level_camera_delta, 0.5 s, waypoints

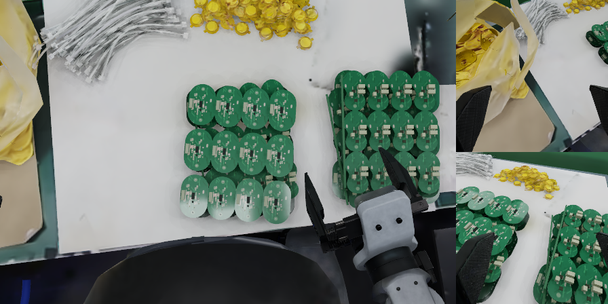R 131 630 76, -28 36 89, 95 -5 32, 82. L -264 551 51, 34 61 72, 91 -4 -41, 82. Camera 726, 0 99 15, 100 0 0

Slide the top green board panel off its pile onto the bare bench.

R497503509491482490500 L526513508498518510500
